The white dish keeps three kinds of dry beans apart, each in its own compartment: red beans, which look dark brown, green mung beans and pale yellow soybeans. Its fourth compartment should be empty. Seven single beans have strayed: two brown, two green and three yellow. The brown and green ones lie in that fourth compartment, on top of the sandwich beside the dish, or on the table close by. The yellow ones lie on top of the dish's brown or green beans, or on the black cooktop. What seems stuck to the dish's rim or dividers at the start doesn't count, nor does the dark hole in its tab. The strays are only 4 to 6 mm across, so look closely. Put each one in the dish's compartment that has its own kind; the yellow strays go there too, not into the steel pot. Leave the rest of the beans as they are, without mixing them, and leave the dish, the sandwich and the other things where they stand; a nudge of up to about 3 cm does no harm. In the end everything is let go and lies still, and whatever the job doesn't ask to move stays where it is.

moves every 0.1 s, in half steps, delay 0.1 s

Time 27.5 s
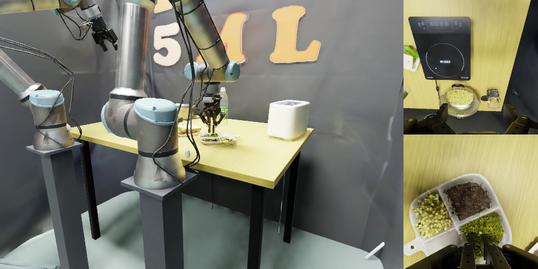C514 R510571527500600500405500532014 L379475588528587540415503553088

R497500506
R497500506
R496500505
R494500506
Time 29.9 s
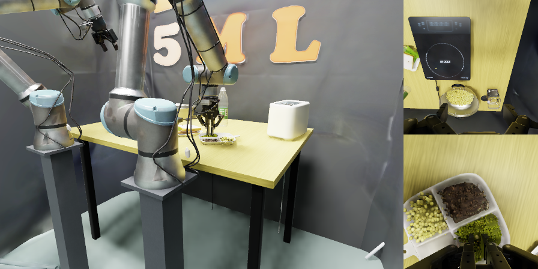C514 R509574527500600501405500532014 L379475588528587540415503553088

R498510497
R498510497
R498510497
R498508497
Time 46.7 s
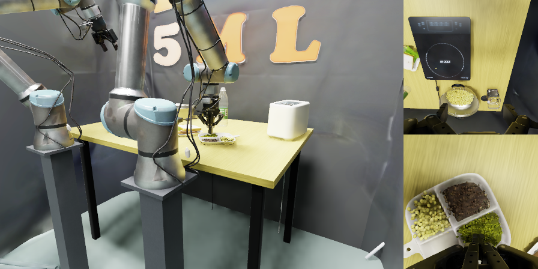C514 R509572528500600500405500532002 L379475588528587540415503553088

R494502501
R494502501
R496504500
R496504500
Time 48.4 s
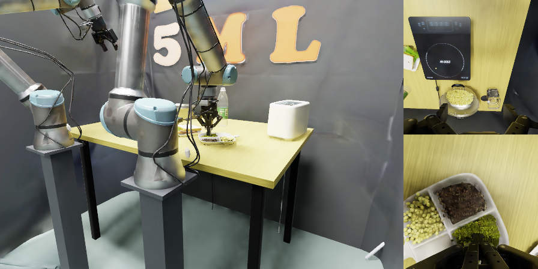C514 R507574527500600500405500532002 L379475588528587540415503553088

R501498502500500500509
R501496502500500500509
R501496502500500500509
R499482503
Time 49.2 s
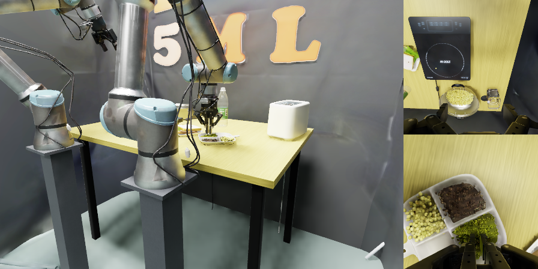C514 R507572528500600500405500532011 L379475588528587540415503553088

R489470513
R492480509
R495486507
R498492504
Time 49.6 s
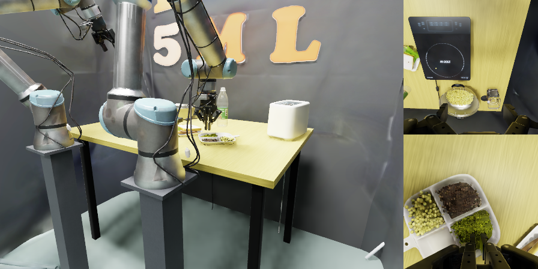C514 R506568529500600500405500532011 L379475588528587540415503553088

R499494503
R499496503
hold
R482494536
R433492615
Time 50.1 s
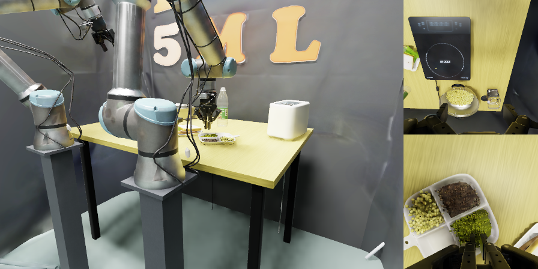C514 R506567530500600500405500532011 L379475588528587540415503553088

R374492689
R382494671
R373498664
R408500609
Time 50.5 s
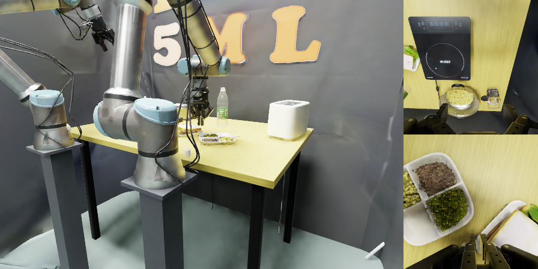C514 R496566547500600500405500532011 L379475588528587540415503553088

R438502568
R464504537
R482504517
R492504507
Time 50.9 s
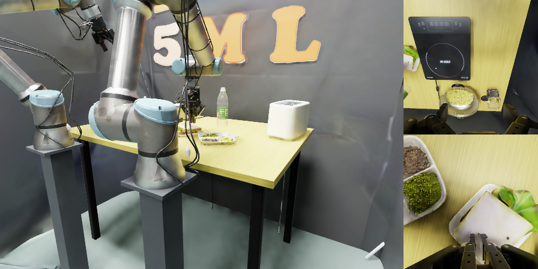C514 R487566557500600500405500532011 L379475588528587540415503553088

R497504502
hold
hold
R503500498
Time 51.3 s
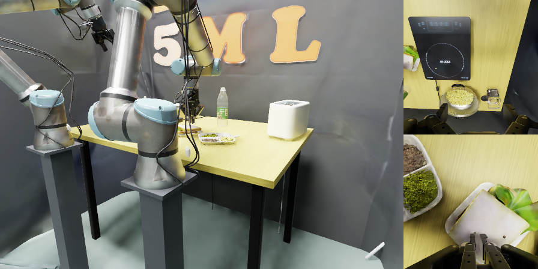C514 R486566558500600500405500532011 L379475588528587540415503553088

R503500498
R503500498
R503500498
hold
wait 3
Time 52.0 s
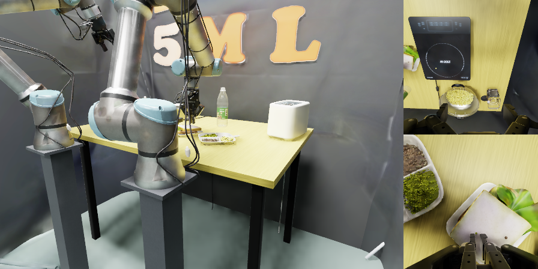C514 R486566558500600500405500532011 L379475588528587540415503553088

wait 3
R499504498
R498506497
R498510497
R499512494
R499514494
R499514494
R499514494
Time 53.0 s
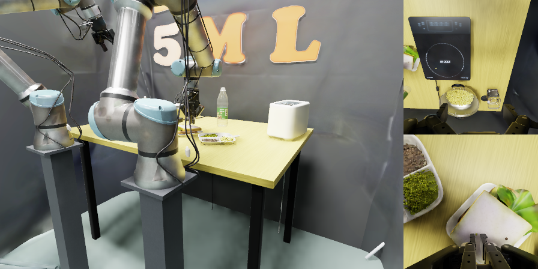C514 R486567557500600500405500532011 L379475588528587540415503553088

R500514496
R500512496
R500512496
R500510496
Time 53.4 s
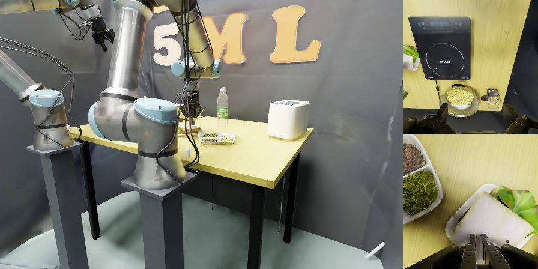C514 R486568557500600500405500532011 L379475588528587540415503553088

R500510496
R501512497
R501512497
R501512497
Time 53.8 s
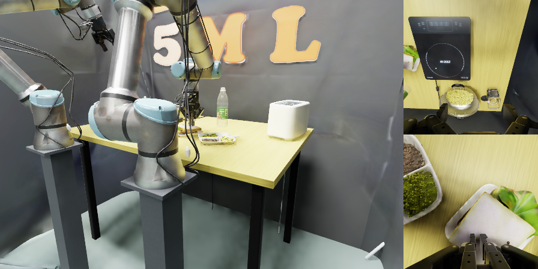C514 R486569557500600500405500532011 L379475588528587540415503553088

R501512497
R501512497
R501512497
R499510498
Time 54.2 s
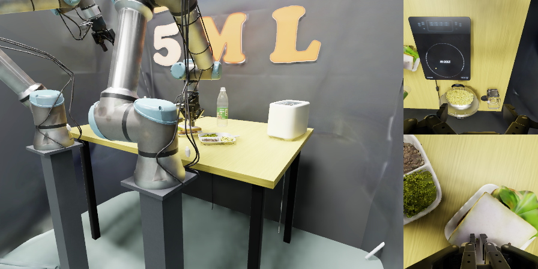C514 R486570557500600500405500532011 L379475588528587540415503553088

R500508500
R500506500
R500506500
R500504500
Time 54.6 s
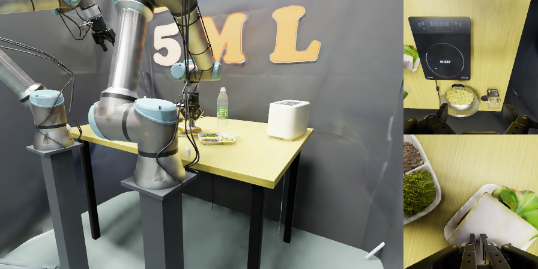C514 R486571556500600500405500532011 L379475588528587540415503553088

hold
hold
hold
hold
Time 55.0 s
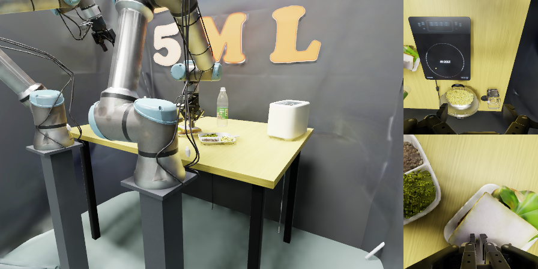C514 R486571556500600500405500532011 L379475588528587540415503553088

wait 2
R500500500500500500489
R500500500500500500489
R499500498500500500489
hold
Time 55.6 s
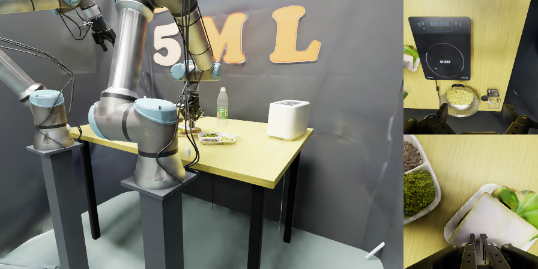C514 R486571557500600500405500532008 L379475588528587540415503553088

hold
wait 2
R502484499
R502468499
R507454492
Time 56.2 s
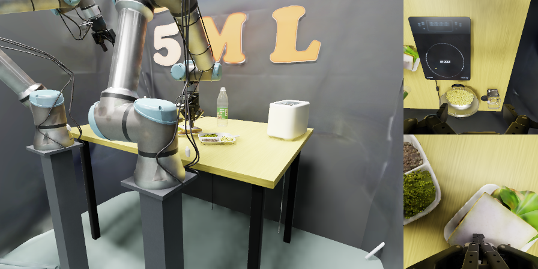C514 R486571556500600500405500532002 L379475588528587540415503553088

R512444488
R516446484
R517452481
R514466485
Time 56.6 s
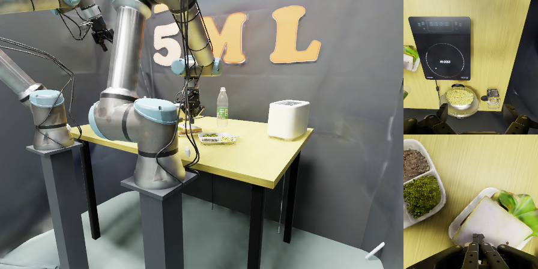C514 R487565555500600500405500532002 L379475588528587540415503553088

R510478489
R506488494
R502494496
hold
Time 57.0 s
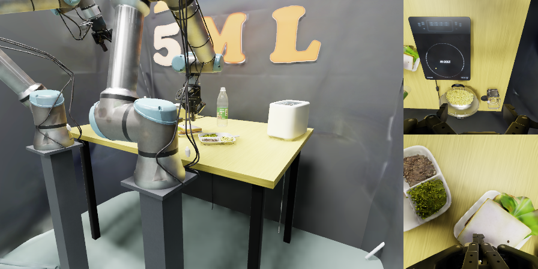C514 R488562553500600500405500532002 L379475588528587540415503553088

hold
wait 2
R532518472
R596554398
R645586320
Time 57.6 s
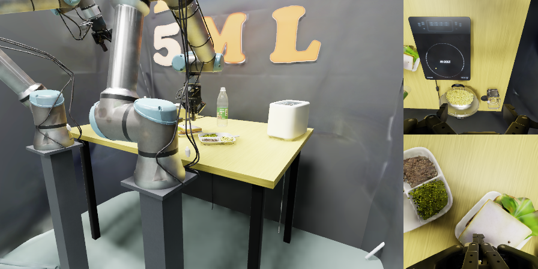C514 R489562552500600500405500532002 L379475588528587540415503553088

R630576334
R613572332
R570548383
R542530425
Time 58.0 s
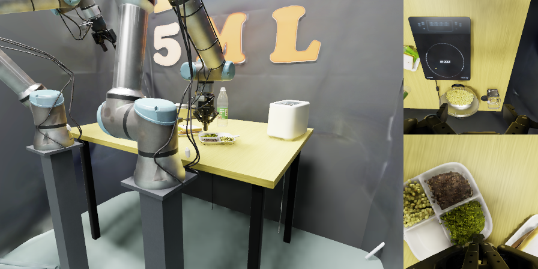C514 R505571533500600500405500532002 L379475588528587540415503553088

R521516457
R510508481
R505504493
R502502496
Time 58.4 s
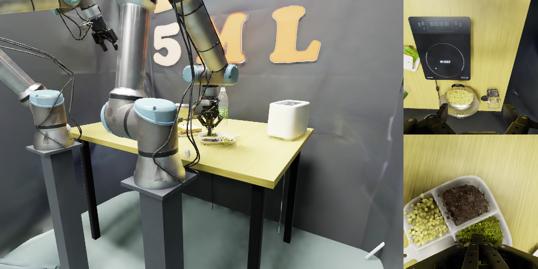C514 R509574526500600500405500532002 L379475588528587540415503553088

hold
hold
hold
hold
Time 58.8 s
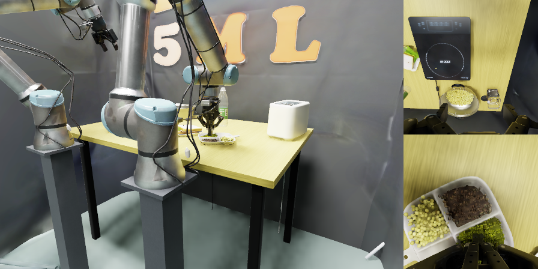C514 R509574526500600500405500532002 L379475588528587540415503553088

hold
R499500503500500500514
R499498503500500500511
R499498503500500500511
R501496502500500500511
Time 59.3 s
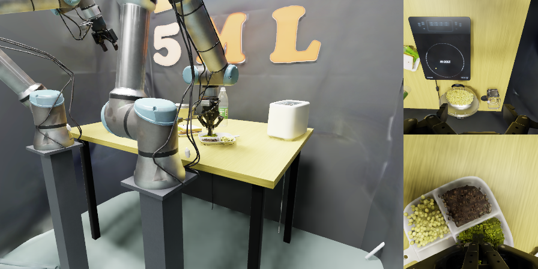C514 R509574526500600500405500532006 L379475588528587540415503553088

R498484501
R497470502
R492462507
R489456513
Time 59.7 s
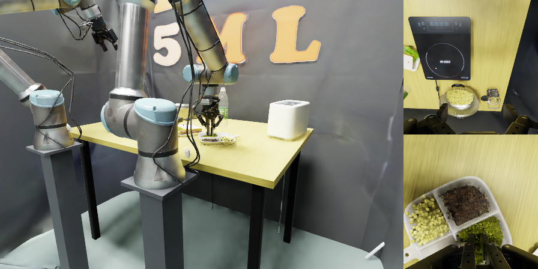C514 R509573526500600500405500532013 L379475588528587540415503553088

R489464513
R489472513
R493482508
R496490505
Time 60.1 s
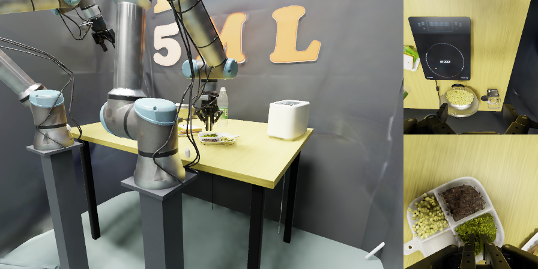C514 R507568528500600500405500532013 L379475588528587540415503553088

R498494501
hold
hold
hold
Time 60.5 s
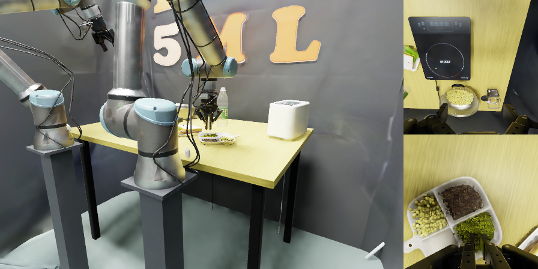C514 R507567528500600500405500532013 L379475588528587540415503553088

R486498524
R451492582
R393490655
R332490712
R349492683
R322496683
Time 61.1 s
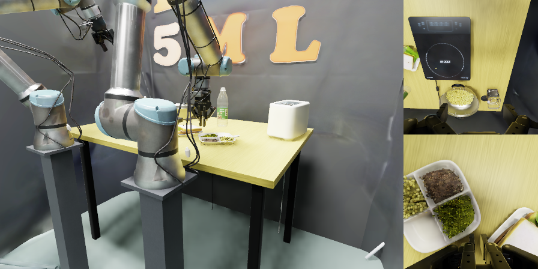C514 R497566543500600500405500532013 L379475588528587540415503553088

R341500644
R379502603
R419504563
R455504533
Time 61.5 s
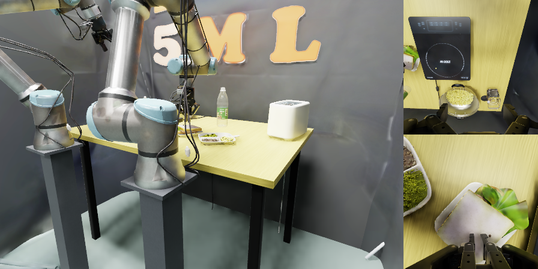C514 R479565561500600500405500532013 L379475588528587540415503553088

R477504516
R490504506
R495504503
R498504501
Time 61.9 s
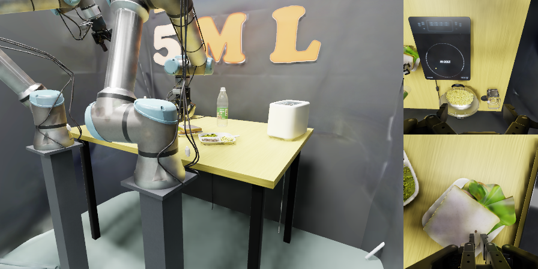C514 R475565565500600500405500532013 L379475588528587540415503553088

hold
hold
hold
hold
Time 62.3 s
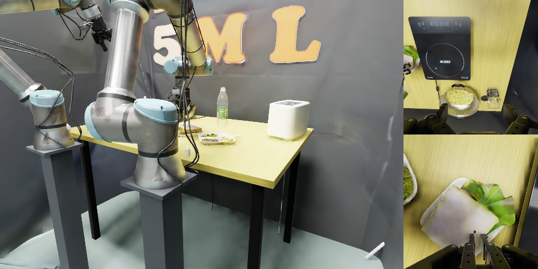C514 R474566565500600500405500532013 L379475588528587540415503553088

hold
R502504496
R501506495
R500510493
R499510491
R499510491
R500510493
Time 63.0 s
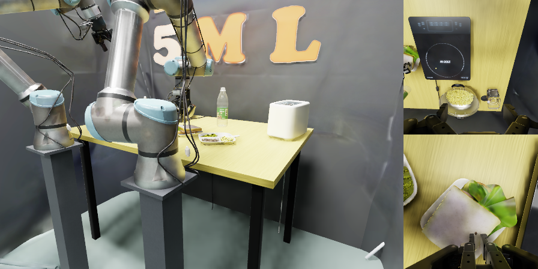C514 R474567564500600500405500532013 L379475588528587540415503553088

R499508494
R499508494
R499508494
R499508494
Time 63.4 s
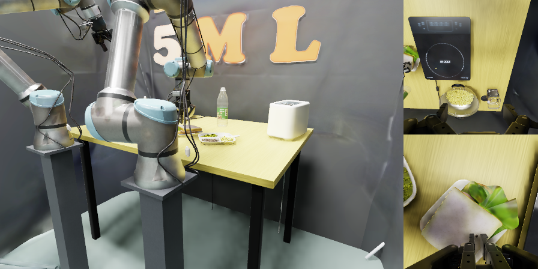C514 R474568563500600500405500532013 L379475588528587540415503553088

R500506496
R501506497
R499506498
R499508498
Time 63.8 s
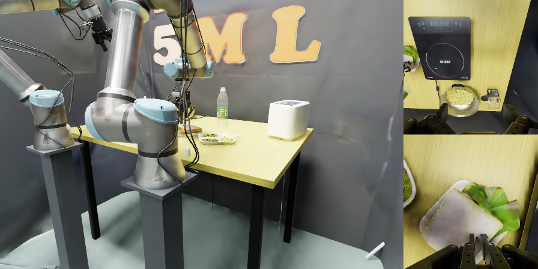C514 R474569563500600500405500532013 L379475588528587540415503553088

R499508498
R499510498
R499510498
R499510498
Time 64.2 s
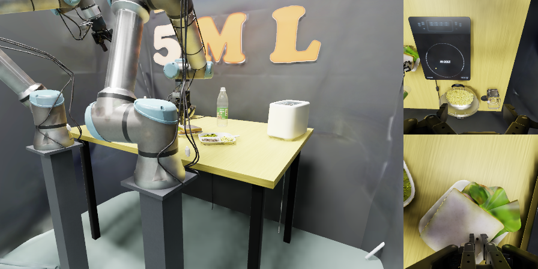C514 R474569563500600500405500532013 L379475588528587540415503553088

R499508498
R499506498
hold
hold
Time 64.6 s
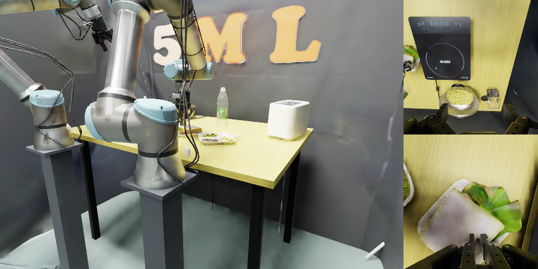C514 R474570563500600500405500532013 L379475588528587540415503553088

hold
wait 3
R500498500500500500487
R500498500500502500487
R500498500500502500487
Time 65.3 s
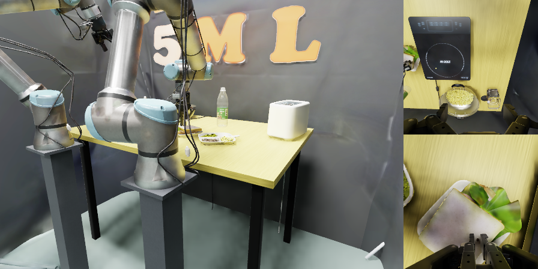C514 R474571562500600500405500532013 L379475588528587540415503553088

hold
R500498500500500500495
hold
hold
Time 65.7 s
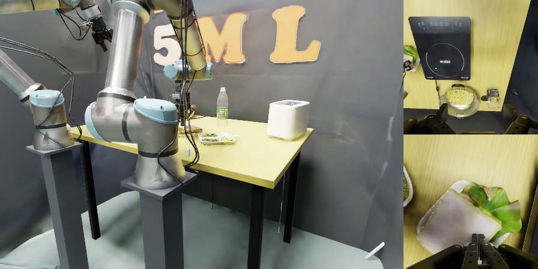C514 R474571562500600500406500533004 L379475588528587540415503553088

R501482502
R501466502
R505450497
R507438492
R513438483
